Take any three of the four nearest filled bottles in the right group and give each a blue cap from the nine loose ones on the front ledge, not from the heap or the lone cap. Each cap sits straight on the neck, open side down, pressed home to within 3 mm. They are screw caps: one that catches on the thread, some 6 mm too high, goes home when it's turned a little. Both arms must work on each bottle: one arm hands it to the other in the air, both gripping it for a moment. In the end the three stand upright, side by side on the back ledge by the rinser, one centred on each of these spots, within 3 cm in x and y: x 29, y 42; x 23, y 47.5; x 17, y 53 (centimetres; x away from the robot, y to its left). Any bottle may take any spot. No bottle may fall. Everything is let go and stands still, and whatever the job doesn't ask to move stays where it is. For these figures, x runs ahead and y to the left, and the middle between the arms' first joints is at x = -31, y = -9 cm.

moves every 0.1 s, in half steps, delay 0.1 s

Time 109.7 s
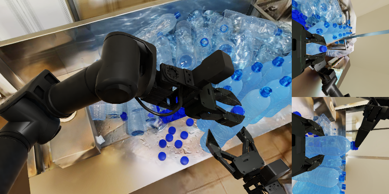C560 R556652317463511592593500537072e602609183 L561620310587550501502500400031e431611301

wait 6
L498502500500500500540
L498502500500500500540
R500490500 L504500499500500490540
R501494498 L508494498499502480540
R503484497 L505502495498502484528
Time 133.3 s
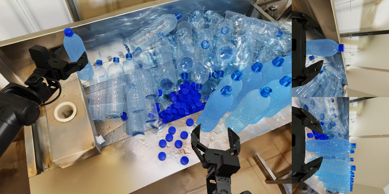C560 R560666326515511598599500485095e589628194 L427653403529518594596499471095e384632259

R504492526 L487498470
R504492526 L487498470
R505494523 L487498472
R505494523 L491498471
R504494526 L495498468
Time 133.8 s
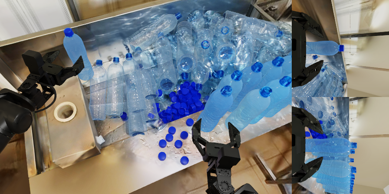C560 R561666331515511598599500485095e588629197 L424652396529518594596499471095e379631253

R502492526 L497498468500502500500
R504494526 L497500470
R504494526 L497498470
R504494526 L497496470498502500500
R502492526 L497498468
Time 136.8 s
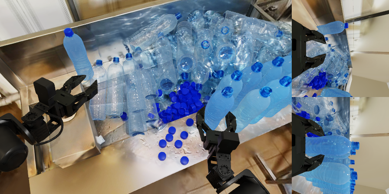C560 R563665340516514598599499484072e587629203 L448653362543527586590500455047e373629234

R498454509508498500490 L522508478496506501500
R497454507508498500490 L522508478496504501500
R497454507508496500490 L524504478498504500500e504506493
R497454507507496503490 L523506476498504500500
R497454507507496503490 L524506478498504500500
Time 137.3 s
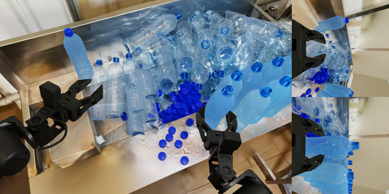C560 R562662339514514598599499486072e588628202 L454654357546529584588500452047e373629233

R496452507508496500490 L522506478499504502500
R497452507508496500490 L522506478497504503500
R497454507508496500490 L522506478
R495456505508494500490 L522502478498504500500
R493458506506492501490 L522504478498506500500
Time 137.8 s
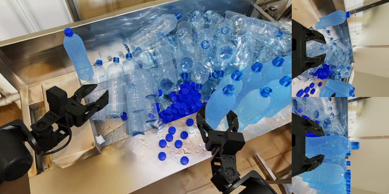C560 R561659338511514599599499489072e590625200 L459654352548531582586500450047e373629233

R493458504506492501490 L522506478
R493458504508492500490 L524506478496504501500
R490458502509492502490 L524506478496504501500
R490460502507492503490 L522502480499504502500
R488460501506490501490 L522502480499504502500
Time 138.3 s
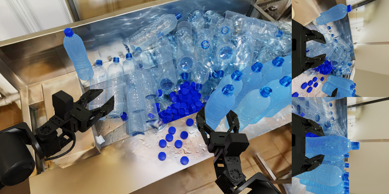C560 R558657337504514599600500496072e593623199 L465656347551534579584499446047e374629233

R490460500508490500490 L523500482498504500500e507508496
R490462502508490500490 L525502482500504500500e509510496
R488464501506490501490 L524504480500504500500
R488462501507490503490 L524506480498504500500
R488460501507490503490 L522504480498504500500
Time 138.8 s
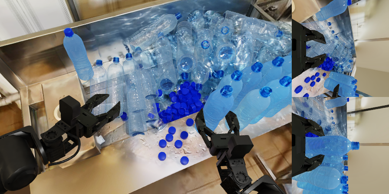C560 R556656335495514599600500505072e595621197 L470657342553535577582500443047e375630233

R490460502508492500490 L522504480498504500500
R488460503508490500490 L522506480499504502500
R486462501507490503490 L523504482
R490460500507490503490 L523504482498504500500
R488462501508490500490 L522506480
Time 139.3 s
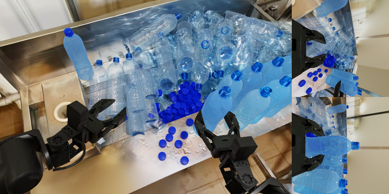C560 R553654333487514598599500513072e597619195 L476658337555537575581500441047e375631234

R488462501508490500490 L523506482498504500500
R486464501509490502490 L522508480
R488464501509490502490 L523508482499504502500
R488466501506490501490 L522510480
R490470500506492501490 L523506482498504500500e513514495
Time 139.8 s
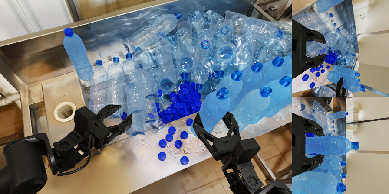C560 R550653331479514597598500521072e598617194 L481660332557540572579500438047e377632234

R488466501507490503490 L522508480e515514492
R486466501507490503490 L523506482500504500500
R490470502508492500490 L523510482
R490472502508492500490 L523510482498504500500
R490476500507492503490 L523512482
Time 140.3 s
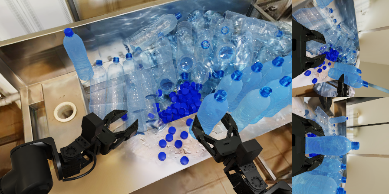C560 R547653329471514595596500529072e599616193 L487663328559541570577500436047e379635234

R490478500507494503490 L521512485498502500500
R488478501507494503490 L521514483498504500500
R488482501506492501490 L519514483
R488480501506492501490 L521514483498502500500
R488478501507492503490 L521514483496502501500
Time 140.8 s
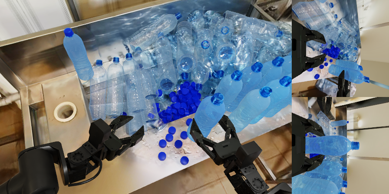C560 R545655327466514593594501535072e599615193 L492666323560542568575500434047e381636234

R491474504507494503490 L519516485499502502500
R497474507506498501490 L519516485499502502500
R498472509506500501490 L521520483
R498472509506500501490 L520518487498502500500
R496470507509500502490 L521518485498504500500
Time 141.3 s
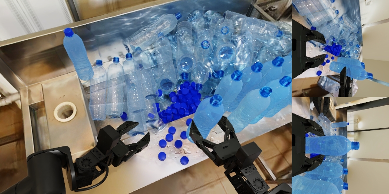C560 R544656326463514592593501537072e599616192 L497670319561544566573500432047e384638235

R496470507509498502490 L519516485
R496472507507498503490 L521518483498504500500e516512490
R496472509506500501490 L519518483
R496472509506500501490 L519518485498502500500
R496470507507498503490 L519520485
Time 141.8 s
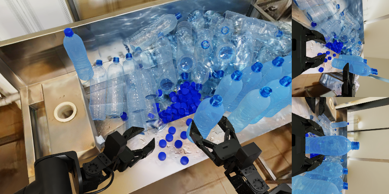C560 R544656326464514592593500537072e599616192 L501674315562545564571500430047e387641234

R494470508507498503490 L517520486498502500500
R498470509507500503490 L519522485496502501500
R498470509507500503490 L519520485
R496470509507500503490 L519520485499502502500
R496470509507500503490 L517520486
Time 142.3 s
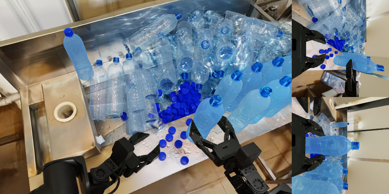C560 R544656326463514592593501537072e599616192 L506679311563547562570500429047e389642233

R496470509507500503490 L516518488498502500500
R496470509507498503490 L512512491
R496470507507498503490 L511510493
R496468509506500501490 L513512493500502500500
R498468509506500501490 L514516489
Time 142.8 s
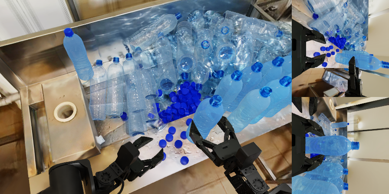C560 R544656326463514592593501537072e598616192 L509682308564548560569500428047e391644233

R496468509509498502490 L512512491
R498468509509498502490 L512512491499502502500
R496470509507500503490 L511510493
R496472507507500503490 L509508496
R496472507507500503490 L507510494
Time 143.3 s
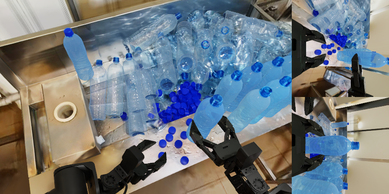C560 R544656326463514592593500537072e599616192 L512685306564549559568500426047e393645233

R496470507507500503490 L507508496
R496470509506498501490 L507508496
R494470508506498501490 L507508496
R496470509507500503490 L507508496498502500500
R498468509507500503490 L507506496
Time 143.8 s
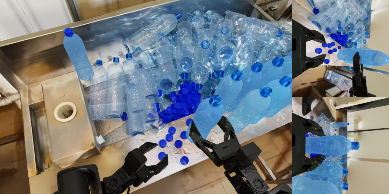C560 R544656326463514592593501537072e599616192 L513687304564550559567500426047e394645233

R496470509507500503490 L507506496
R496470509507498503490 L507508494
R496470509509498502490 L507508494
R496468509509500502490 L507506496
R496470507506500501490 L507506496
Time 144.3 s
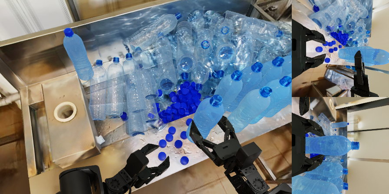C560 R544656326463514592593501537072e598616193 L514689303564550558567500426047e395646233

R494470508506498501490 L506504499
R496470509507498503490 L502504500
R498468509507500503490
R498468509507500503490
R496468509507500503490
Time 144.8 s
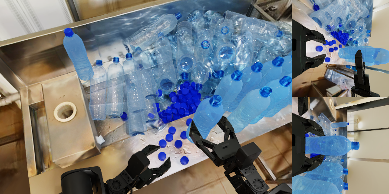C560 R544656326463514592593501537072e599616192 L515689303564550558567500426047e396646233

R498470509506500501490
R498470509506500501490
R498468509509498502490
R498468509509498502490
R498470509507500503490
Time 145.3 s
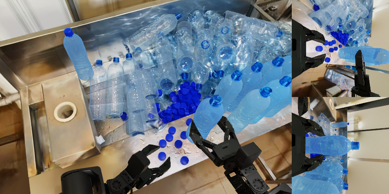C560 R544656326463514592593501537072e599616192 L515689303564550558567500426047e396646232

R496470509506500501490
R496470509506500501490
R496470509507498503490
R496468509509498502490
R498468509509500502490
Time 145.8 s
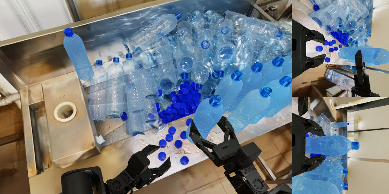C560 R544656326463514592593501537072e599616192 L515689303564550558567500426047e396646232

R496468509507500503490
R496470509507500503490
R496470509506498501490
R496470509506498501490
R496468509507500503490
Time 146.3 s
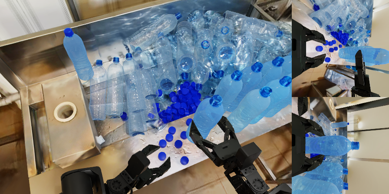C560 R544656326463514592593501537072e598616192 L515689303564550558567500426047e396646232

R498468509509500502490
R496468509509500502490 L500512502
R496470509507498503490 L500524502
R496472507507498503490 L500528500
R498470509506500501490 L502526500
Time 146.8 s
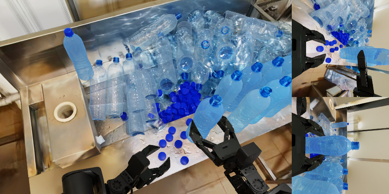C560 R544656326463513592593501537072e598616193 L515692303564550558567500426047e396646232

R498470509506500501490 L502528500
R496470509506500501490 L500526500
R498468509507500503490 L500518500
R496468509509498502490 L500512502
R496468509509498502490 L502506501500502500460
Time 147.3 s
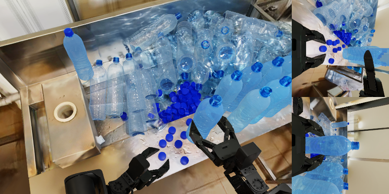C560 R544656326464514592593501537072e598616192 L515698303564550558567500426047e397647232

R498470509506500501490 L500500502500502500460
R496470507506500501490 L500498502500500500462
R496468509507498503490 L499498502500500502470
R498468509507498503490 L499498502500500502470
R498468511509500502490 L500498502500500500470
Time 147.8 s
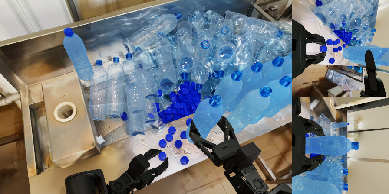C560 R544656326463514592593501537072e599616192 L515699303565551557567500425031e397647232

R498466511509500502490 L500456502503500497490
R498468509507500503490 L501412504505500495490
R498470509507500503490 L504388509508504492490
R498470509506500501490 L507388511508506492490e492496502
R498470509506500501490 L512390516508510492490e500500508
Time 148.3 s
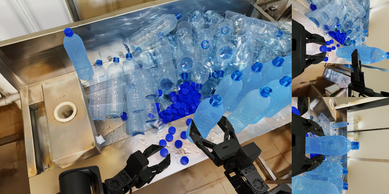C560 R544656326463514592593501537072e598616192 L516683303567547557565500424031e395646234

R496470509506498501490 L517386519509510488490
R496468509509498502490 L520386526509514488490
R498468509509500502490 L523390528509518488490
R498470509507500503490 L525388537513520487490
R496470507507500503490 L529392536513522487490
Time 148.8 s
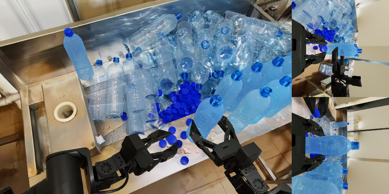C560 R544656326464514592593500537072e599616192 L522657307579536549554498416031e396646241

R494470508507498503490 L529392538511522487490
R496470507506498501490 L527392537511522487490e531498563
R496470509506500501490 L530394540509520488490e541498562
R498468509507500503490 L536396539507518486490
R496468509509498502490 L548398538507512488490
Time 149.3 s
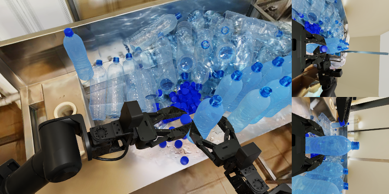C560 R544656326464514592593501537072e599616192 L530632313591524533534499406031e403645256

R496468509509498502490 L558408536506508492490
R498470509506500501490 L572414528503506495490
R496470509507500503490 L579420529
R496468509507500503490 L551448515
R496468509507500503490 L517474504
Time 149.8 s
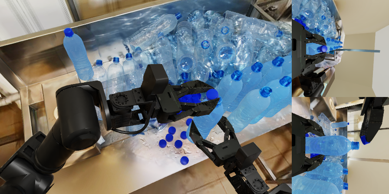C560 R544656326464514592593500537072e599616192 L546613321594519529529499404031e422642273

R496468509507498503490
R496470509507498503490
R498470509506500501490
R498468511508500500490
R498468509509500502490
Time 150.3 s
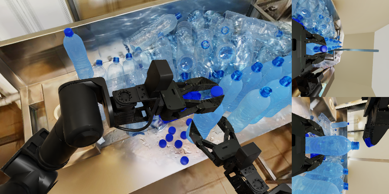C560 R544656326463514592593501537072e599616192 L547611321594518528529499404031e424641274

R498468509507500503490
R496470509507498503490
R496470509507498503490
R498468511507500503490
R498466511509500502490
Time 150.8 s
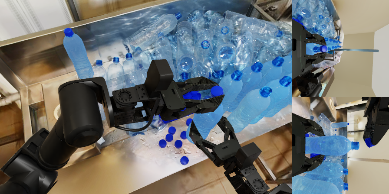C560 R544656326463514592593501537072e598616192 L547611321594518528529500404031e424641275

R496466509509500502490
R496468509507500503490
R496470509506498501490
R496470509506498501490
R498468509508500500490
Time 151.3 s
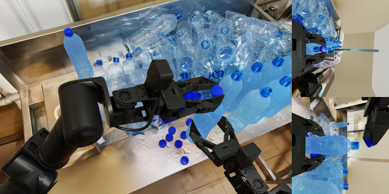C560 R544656326463514592593501537072e598616192 L547611321594518528529500404031e424641275

R498468509507500503490
R498470509507500503490
R496470509507498503490
R496470509506498501490
R498468509509500502490
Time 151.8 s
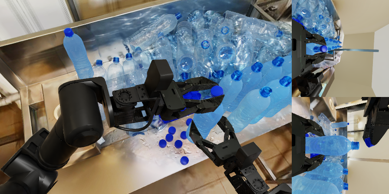C560 R544656326463514592593501537072e599616192 L547611321594518528529500404031e424641275

R498468509509500502490
R496470509507500503490
R496472509506500501490
R496470509506500501490
R496468507507498503490
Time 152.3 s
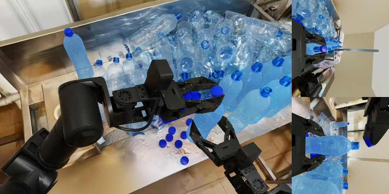C560 R544656326464514592593500537072e598616192 L547611321594518528529500404031e424641275

R496468509507498503490
R498468511509500502490
R498468511509500502490
R498468509507500503490
R496470507507498503490
